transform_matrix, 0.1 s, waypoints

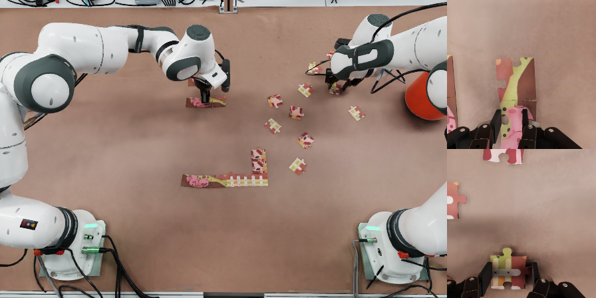R 567 -429 16, -1 0 -100, -15 -99 0, 54. L 513 93 14, -5 -1 -100, -100 -2 5, 30. Camera -87 6 1038, 35 2 -94, 1 -100 -2
right matrix: 0.988 -0.152 -0.006 0.567 -0.152 -0.988 0.000 -0.429 -0.006 0.001 -1.000 0.016; gripper: 0.054
left matrix: 0.017 -0.999 -0.052 0.513 -1.000 -0.016 -0.012 0.093 0.011 0.052 -0.999 0.014; gripper: 0.030

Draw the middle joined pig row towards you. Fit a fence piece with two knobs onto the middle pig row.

right matrix: 0.991 -0.132 -0.004 0.565 -0.132 -0.991 -0.005 -0.428 -0.003 0.005 -1.000 0.033; gripper: 0.043
left matrix: 0.030 -0.999 -0.036 0.475 -1.000 -0.030 -0.010 0.107 0.009 0.037 -0.999 0.019
